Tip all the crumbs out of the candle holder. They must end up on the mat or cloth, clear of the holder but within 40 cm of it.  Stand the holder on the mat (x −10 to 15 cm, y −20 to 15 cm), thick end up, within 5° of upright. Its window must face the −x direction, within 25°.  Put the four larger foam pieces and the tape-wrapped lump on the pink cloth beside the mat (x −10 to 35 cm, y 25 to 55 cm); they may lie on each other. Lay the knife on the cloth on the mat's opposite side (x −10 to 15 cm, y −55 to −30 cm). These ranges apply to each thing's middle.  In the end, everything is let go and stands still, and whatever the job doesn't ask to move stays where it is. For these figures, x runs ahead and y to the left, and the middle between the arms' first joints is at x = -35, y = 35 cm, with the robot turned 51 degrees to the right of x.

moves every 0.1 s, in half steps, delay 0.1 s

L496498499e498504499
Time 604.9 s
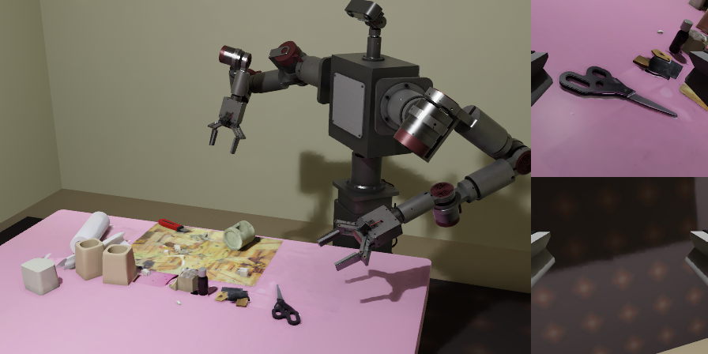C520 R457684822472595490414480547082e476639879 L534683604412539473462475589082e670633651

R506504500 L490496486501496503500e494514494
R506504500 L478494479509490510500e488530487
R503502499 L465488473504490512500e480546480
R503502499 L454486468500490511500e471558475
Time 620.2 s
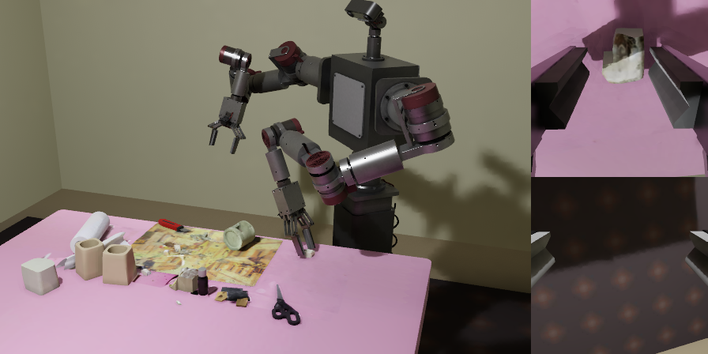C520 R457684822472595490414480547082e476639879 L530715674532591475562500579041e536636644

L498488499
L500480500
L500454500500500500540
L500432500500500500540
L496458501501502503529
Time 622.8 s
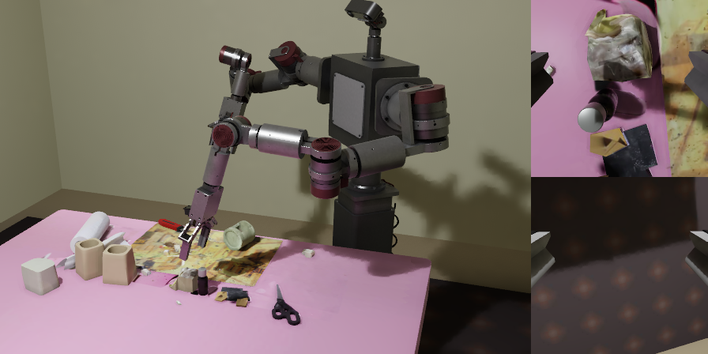C520 R457684822472595490414480547082e476639879 L449695628473596506542506591082e535616609

hold
L497512503
L492522504502498501500
L493524502
L493526502500496500500
L492528504
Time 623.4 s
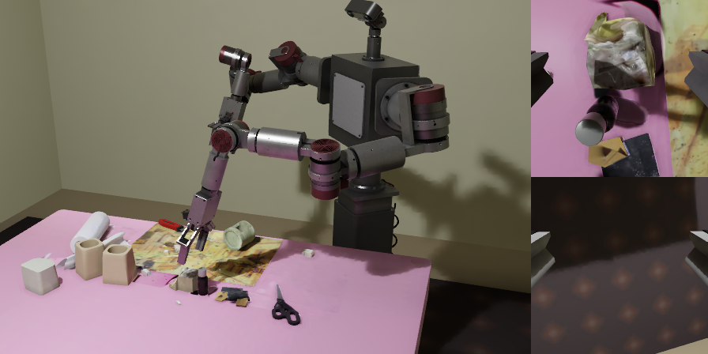C520 R457684822472595490414480547082e476639879 L447699629472596506540505591082e534617610

L494524504500498500500
L497524503
L497528501
L499530502
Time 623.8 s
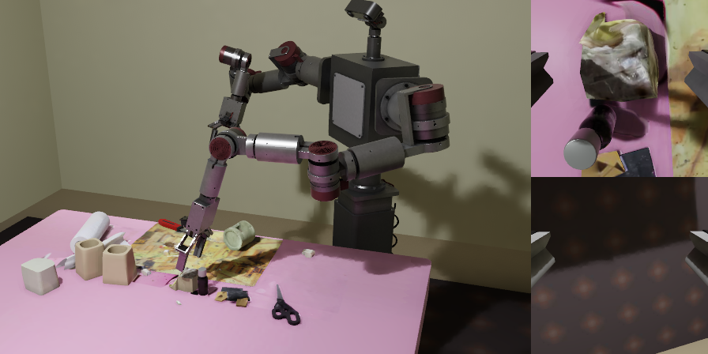C520 R457684822472595490414480547082e476639879 L445704629472596506539505592082e534620613

L499530504
L499530502
L499526502
L499520502
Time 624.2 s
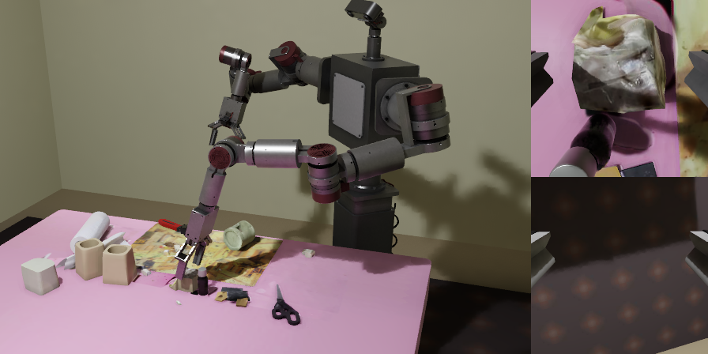C520 R457684822472595490414480547082e476639879 L445710629472596506539506592082e533622616

L499518502
L499514502
L499510502
L499504502500500500495
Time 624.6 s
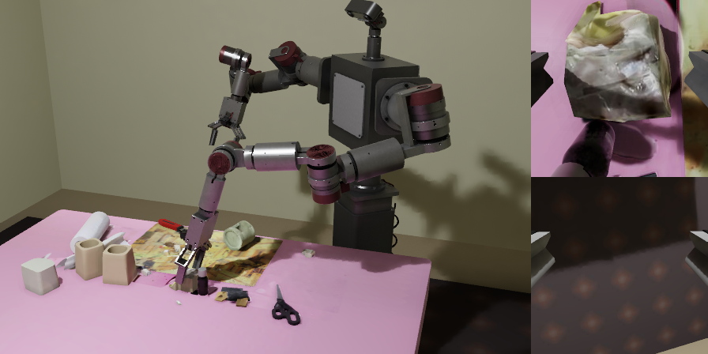C520 R457684822472595490414480547082e476639879 L444713629472596506539506592082e533623618

L502502501500500500495
L502502501500500500489
L500502500500500500489
L501500498500500500489
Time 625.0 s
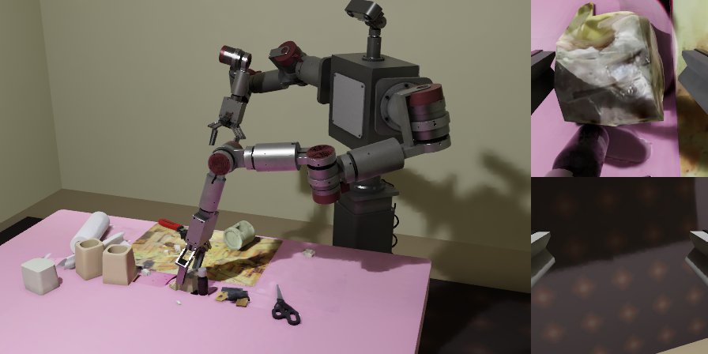C520 R457684822472595490414480547082e476639879 L445714630472596506539505592073e533624618

L500500500500500500489
L500500500500500500489
L502500501500500500489
L501500498500500500489
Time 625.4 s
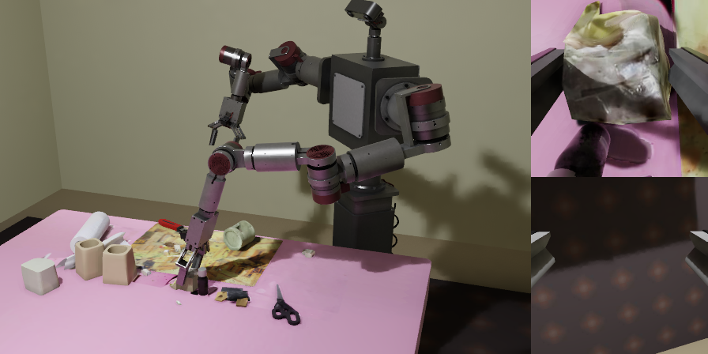C520 R457684822472595490414480547082e476639879 L445714630472596506539505592063e533624618

L501502498500500500495
L500502500500500500495
L500490500500500500495
L500480500500500500505
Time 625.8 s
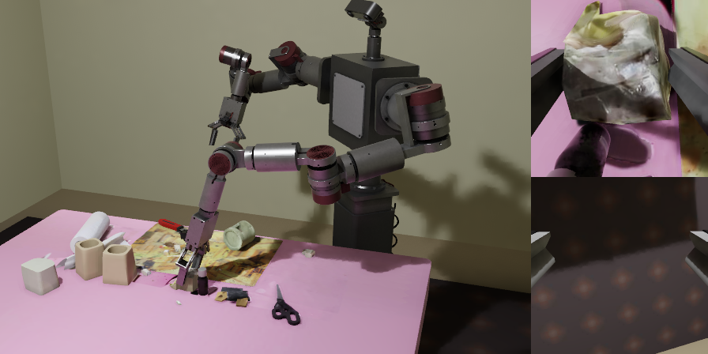C520 R457684822472595490414480547082e476639879 L445714630472596506539505592063e533623617

L501444498
L500410500
L495396496
L495398496
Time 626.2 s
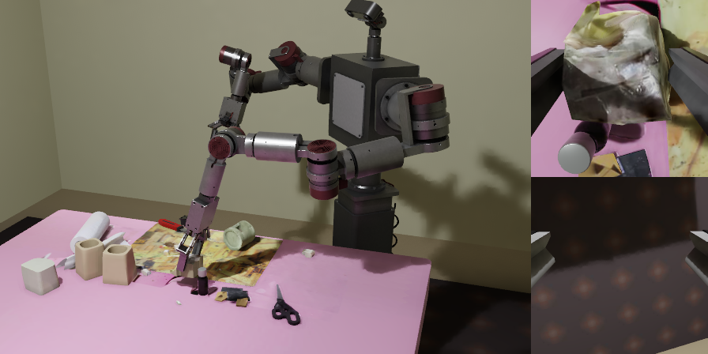C520 R457684822472595490414480547082e476639879 L445701630472596506539506592063e533618614

L496440499
L497482501
L500500500
hold
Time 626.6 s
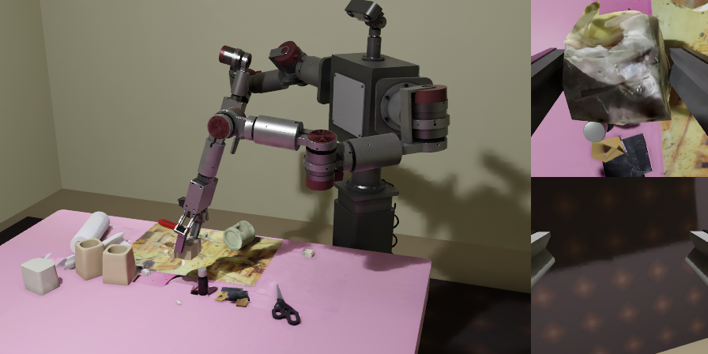C520 R457684822472595490414480547082e476639879 L444690630471596506539506592063e532612613

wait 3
L503498499e499498502
L506498496498508499500e503498491
L512496490498518499500e508496477
L521494484497524501500e517498459
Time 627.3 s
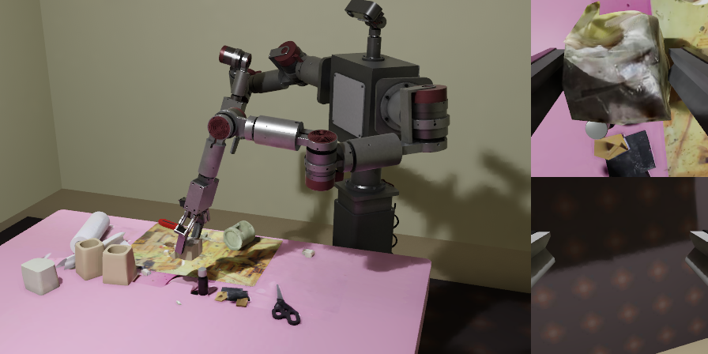C520 R457684822472595490414480547082e476639879 L445690630472596507544506590063e533612611

L527494478497528503500e524498445
L539496474497534503500e531498437
L553498470496540501500e537496433
L567500469494544500500e545494429
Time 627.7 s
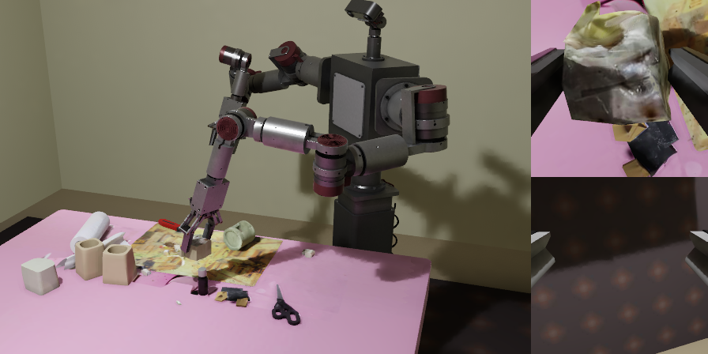C520 R457684822472595490414480547082e476639879 L452689627473596511565510575063e538611600

L579502469496548501500e554494426
L594506470496550499500e563494425
L608508471494550498500e568492429
L620510475494552498500e576492432
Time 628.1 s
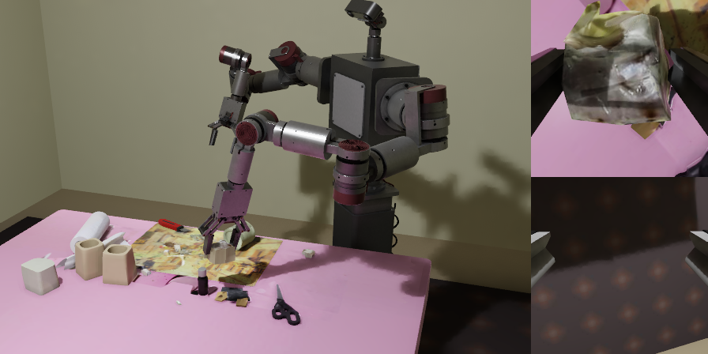C520 R457684822472595490414480547082e476639879 L471689622479596517589512543063e550610585

L630514481497550497500e580492437
L636514488499548496500e582490444
L639512491500548494500e581488453
L638510495502544494500e578488460
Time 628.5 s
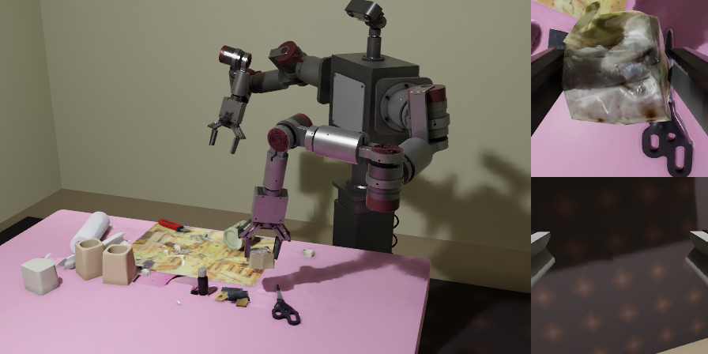C520 R457684822472595490414480547082e476639879 L499692620489597521599511503063e566608573

L630508498504540495500e575490468
L620508503505536493500e566490475
L606506506505530493500e555492482
L587502506503524497500e547494487
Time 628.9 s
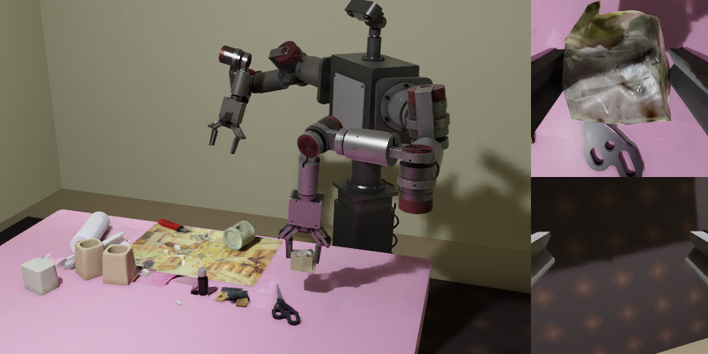C520 R457684822472595490414480547082e476639879 L526694622501597526596507472063e580606566

L564502504501516496500e537494492
L537500503501508498500e520496497
L513500500e510498497
hold
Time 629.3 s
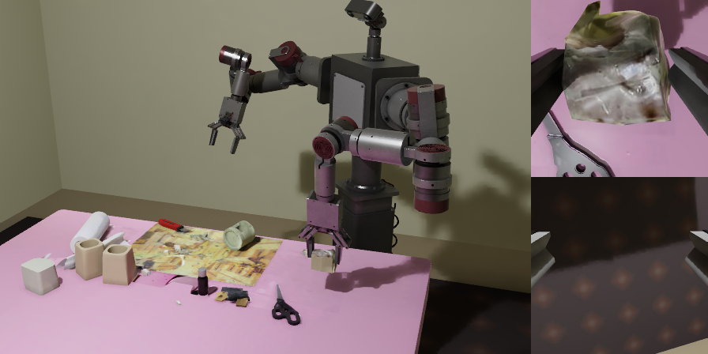C520 R457684822472595490414480547082e476639879 L538694622506596527592505462063e587605565

hold
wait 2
L500512500
L500524500
L502528501
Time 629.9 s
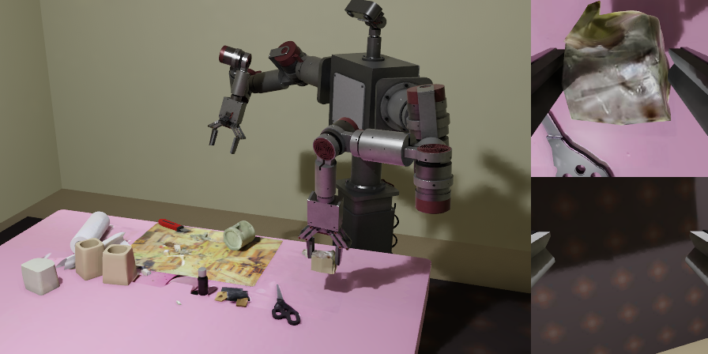C520 R457684822472595490414480547082e476639879 L538696622505596527592506462063e587605564

L502528501
L503528499
L503526499
L502528501
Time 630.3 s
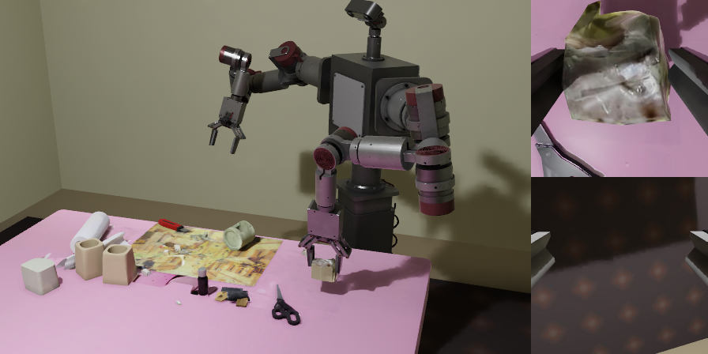C520 R457684822472595490414480547082e476639879 L538702622505596527592506462063e587607565

L502528501
L502528501
L502530501
L502530501
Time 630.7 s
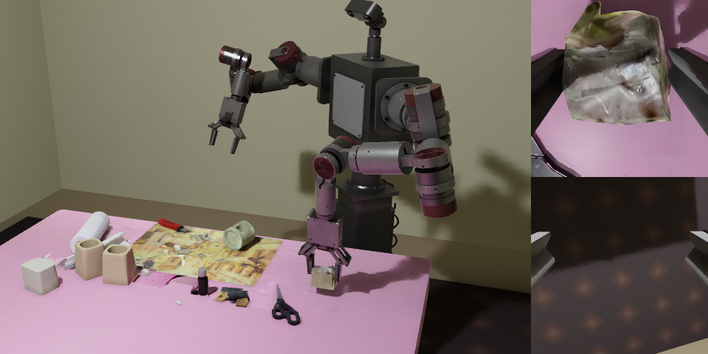C520 R457684822472595490414480547082e476639879 L538707622505596527592506462063e586608565

L503526499
L502522501
L502518501e499516502
L502512501e499516502
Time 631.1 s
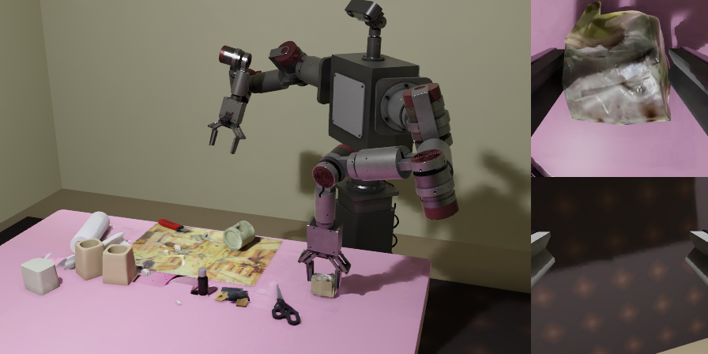C520 R457684822472595490414480547082e476639879 L538712622505596527592506462063e586609565

L506512502
L502506501501500498521
L500502500501500498521
L500500500500500500514
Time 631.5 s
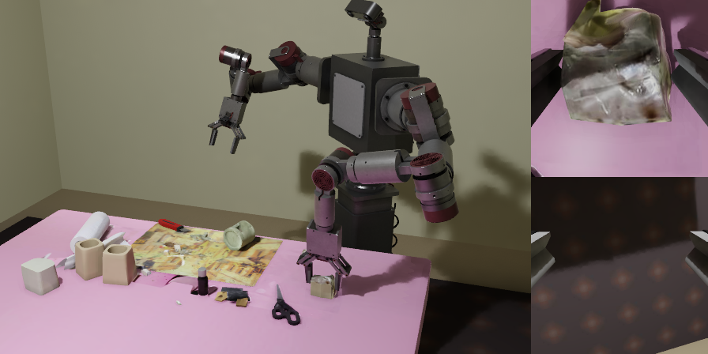C520 R457684822472595490414480547082e476639879 L538714622505596527592506462074e585611565

hold
hold
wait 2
L500490500
L500480500
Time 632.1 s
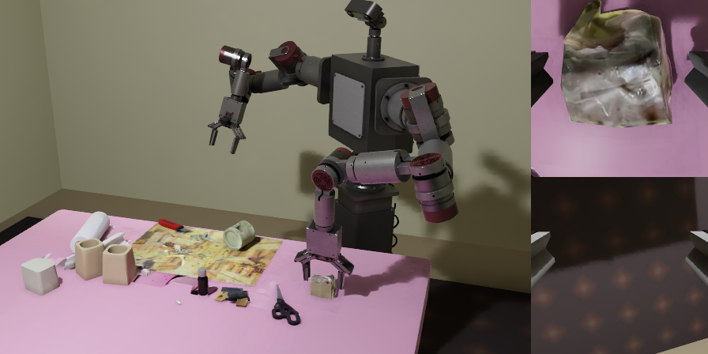C520 R457684822472595490414480547082e476639879 L538714622506596527592505462082e585611565

L500456500
L500434500
L496426499
L494426500
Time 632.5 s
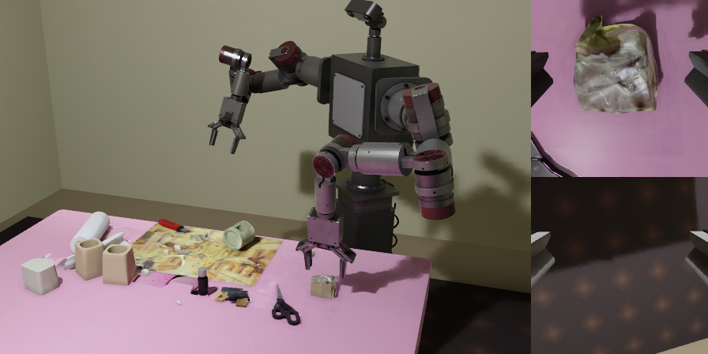C520 R457684822472595490414480547082e476639879 L539704623506596527592505462082e587609565

L494458500
L496488501
hold
hold
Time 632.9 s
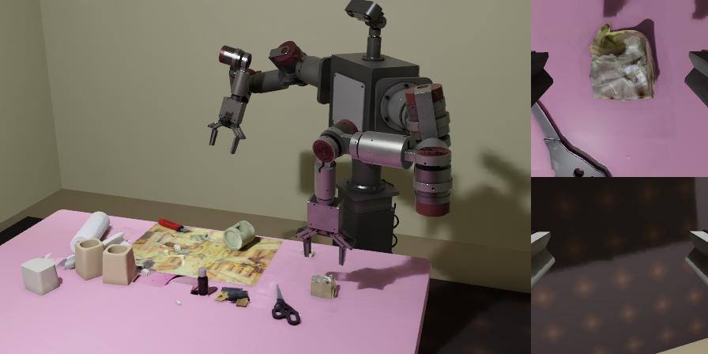C520 R457684822472595490414480547082e476639879 L538696623506596527592505462082e586607565

L494500500e496502501
L478500507502502501500e482504504
L458502517504504501500e461508509
L437502528506504502500e441510517
L420500539508506503500e425512526
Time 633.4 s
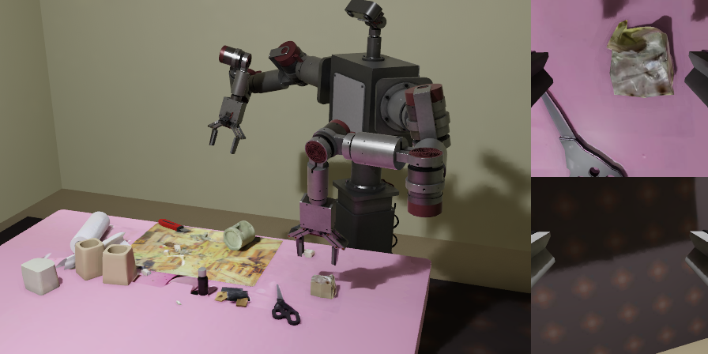C520 R457684822472595490414480547082e476639879 L532697624505596529592507461082e581608566

L409500552508508503500e412514536
L402500565508508503500e404514548
L400498577509510503500e400512560
L400496587510510502500e400510572
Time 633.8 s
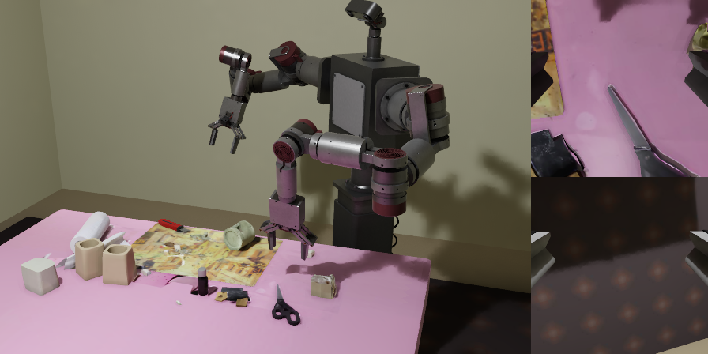C520 R457684822472595490414480547082e476639879 L512697635505594534590511457082e563611575

L405494598508510501500e402508584
L413492607508512503500e410506591
L422492610508510503500e421504595
L435492610508510503500e433500597
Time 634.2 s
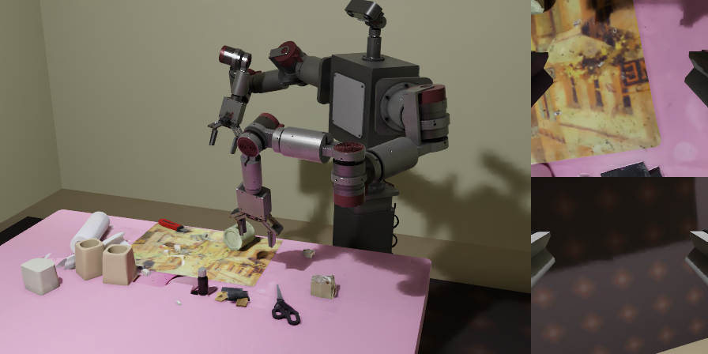C520 R457684822472595490414480547082e476639879 L491696655505592539586515452082e544612592

L446490608508510503500e444498597
L458490600506508502500e457498591
L468492588503508503500e466496581
L478494573501506503500e476496568
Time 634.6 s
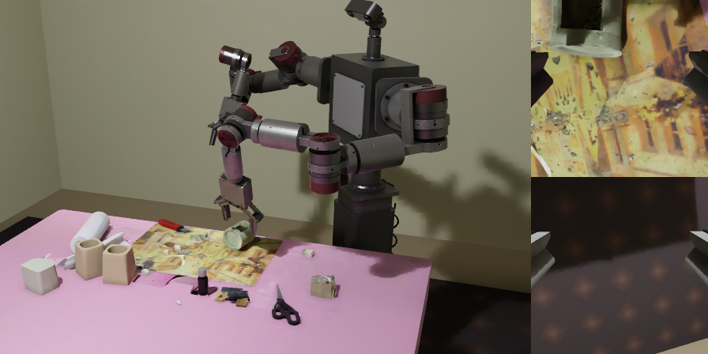C520 R457684822472595490414480547082e476639879 L480694675506590543583519448082e533612611

L487496553502504501500e484498550
L495496532e492498529
L499498515e498500510
hold
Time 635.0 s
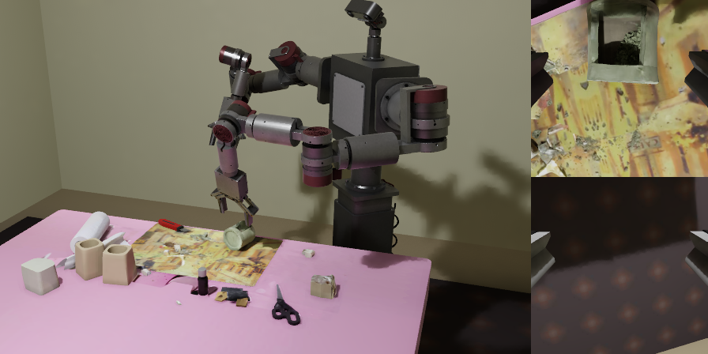C520 R457684822472595490414480547082e476639879 L478693684506590544581521446082e530612620

hold
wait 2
L501510504
L501522509500502500500
L504526512
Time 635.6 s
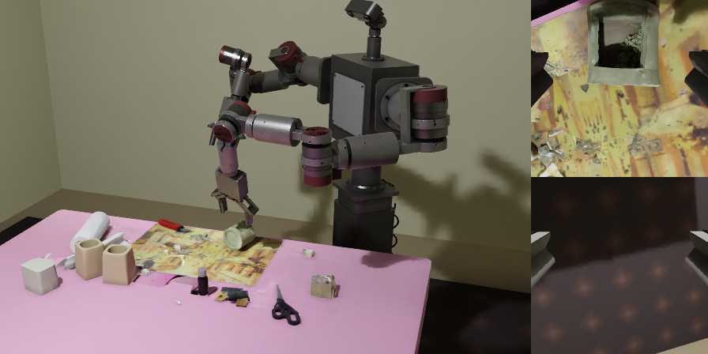C520 R457684822472595490414480547082e476639879 L478694685507590544581521445082e530612621

L504516508
L502516507
L502522511500502500500
L504526512
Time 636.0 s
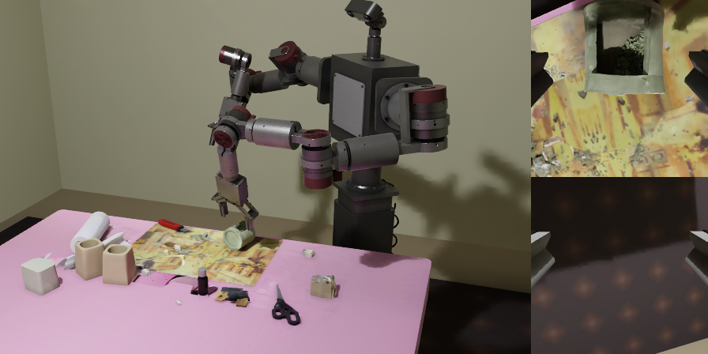C520 R457684822472595490414480547082e476639879 L478698687507590544581521445082e530614623

L504516508
L502518507
L502524507
L503526510
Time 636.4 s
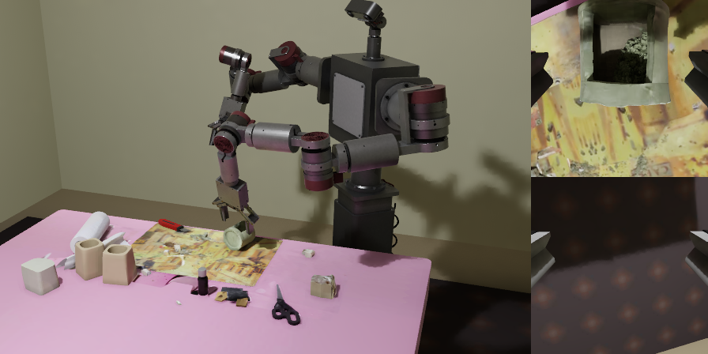C520 R457684822472595490414480547082e476639879 L478702689507590544580521444082e530616625

L502526507
L502524507
L504520508
L504518508
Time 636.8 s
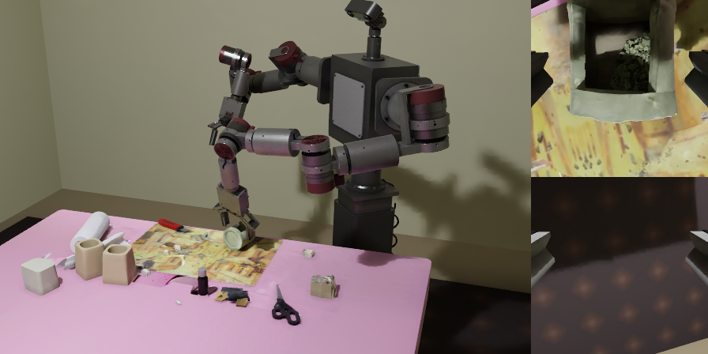C520 R457684822472595490414480547082e476639879 L479707690507590544580521444082e530619627

L502516505
L501514504
L501514504
L502510505
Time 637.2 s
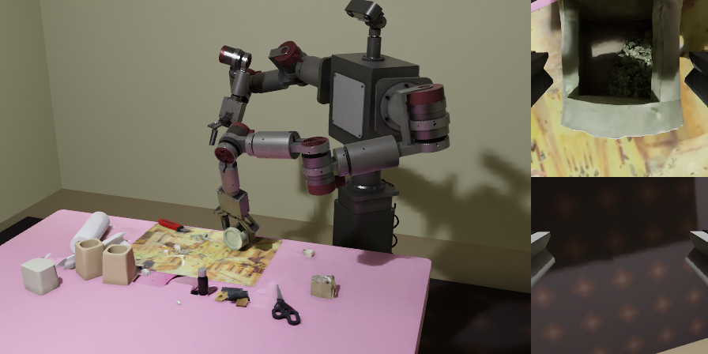C520 R457684822472595490414480547082e476639879 L479711691507590544580521444082e530621628

L503508503
L500508500
L499504502500500500460
L501502503500500500460
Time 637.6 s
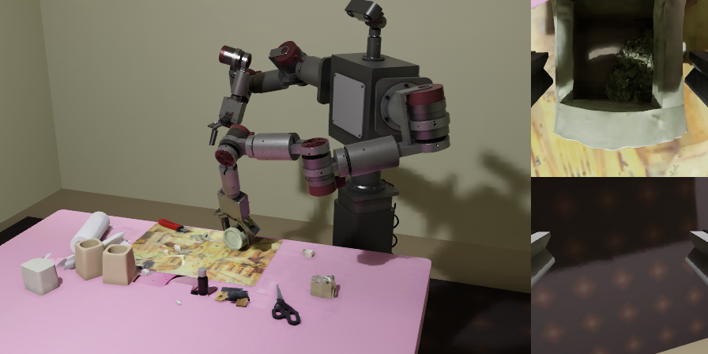C520 R457684822472595490414480547082e476639879 L479712692507590544580521444077e531622629

L502500501500502500460
L500500500500500500460
L500500500500500500460
L500500500500500500460
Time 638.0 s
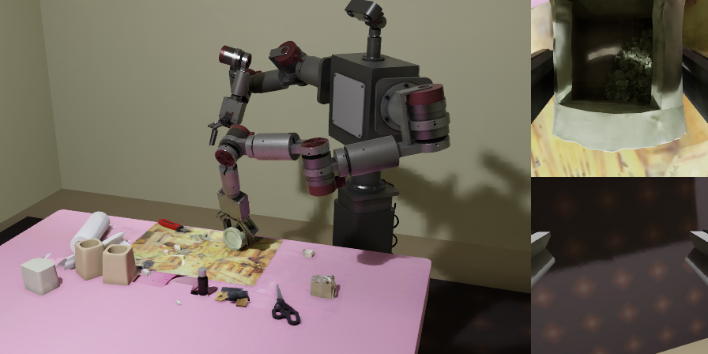C520 R457684822472595490414480547082e476639879 L479712692507590544580521444070e531622630

L500490500
L500480500
L498476499
L498476499
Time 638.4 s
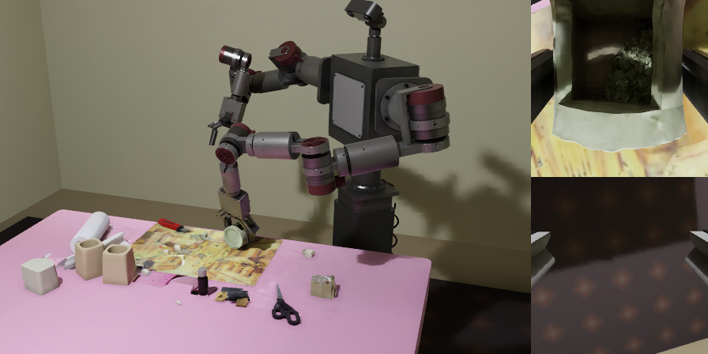C520 R457684822472595490414480547082e476639879 L479711692508590543580520444070e530621629

L498486499
L498494499
hold
hold
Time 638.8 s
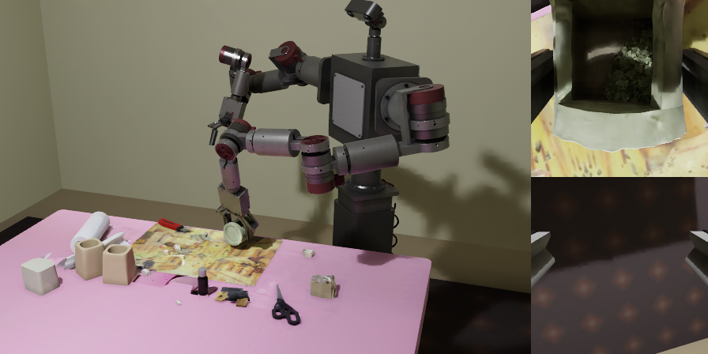C520 R457684822472595490414480547082e476639879 L479708692507590543580520444070e530619627

hold
L501500496502492501490
L503500491502484501490
L503502480499476502490
L505504474499468502490
L506506472499466502490
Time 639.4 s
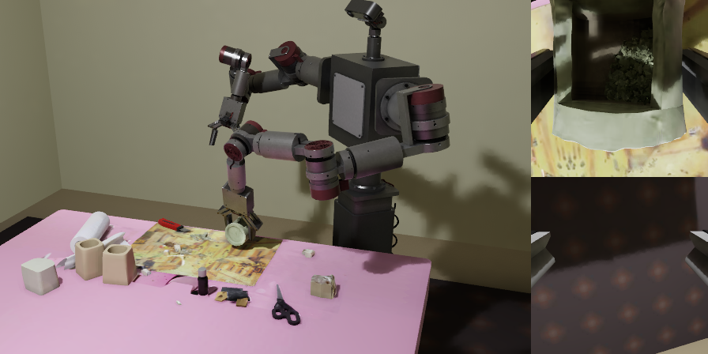C520 R457684822472595490414480547082e476639879 L480708691501590544588521457070e533620617

L504508472499466502490
L504510478499476502490
L504510482499482502490
L502512490500490500490
